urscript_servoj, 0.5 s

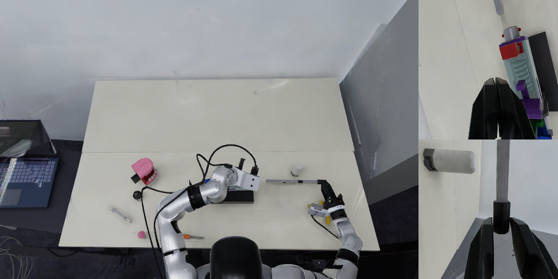R joints 1 -57 -12 31 -45 -42 -17, 314 -355 126, 98 18 -11, 10 8 99, 16. L joints -97 32 -64 0 -14 49 -59, 334 -51 192, 32 -44 -84, -84 27 -47, 0. Camera -9 57 1138, 45 0 -89, -2 -100 -1
servoj([0.0239, -0.9922, -0.2129, 0.5495, -0.7896, -0.7314, -0.2882]) # right
rq_move(206) # right
servoj([-1.6970, 0.5626, -1.1162, 0.0061, -0.2362, 0.8562, -1.0353]) # left
rq_move(255) # left

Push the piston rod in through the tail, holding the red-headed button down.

servoj([0.0499, -0.9411, -0.2101, 0.4590, -0.8559, -0.6726, -0.3522]) # right
rq_move(255) # right
servoj([-1.3763, 0.4561, -0.6752, -0.1212, -0.4542, 1.2727, -0.7190]) # left
